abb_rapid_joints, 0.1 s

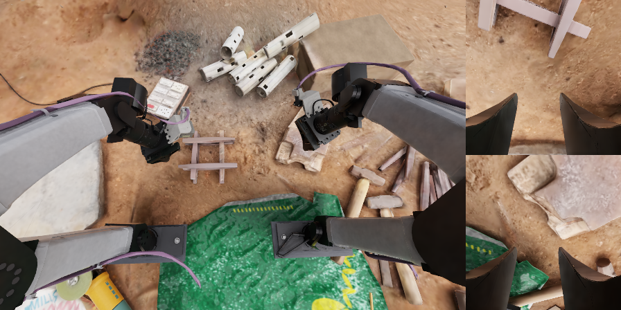R joints -6 90 58 -47 -9 -36, 276 -266 181, 20 13 -97, 51 -86 -1, 46. L joints -3 87 53 -48 18 66, 258 203 172, 11 -32 -94, -94 -34 1, 46. Camera 51 -1 676, 36 -2 -93, -3 -100 1
T_ROB_R: MoveAbsJ [-6.3,90.2,58.0,-47.2,-8.5,-36.0], vmax, fine, tool0;
T_ROB_R: g_MoveTo 46.3;
T_ROB_L: MoveAbsJ [-3.1,87.0,52.6,-48.2,18.2,65.8], vmax, fine, tool0;
T_ROB_L: g_MoveTo 46.2;

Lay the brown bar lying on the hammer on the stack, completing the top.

Stop;
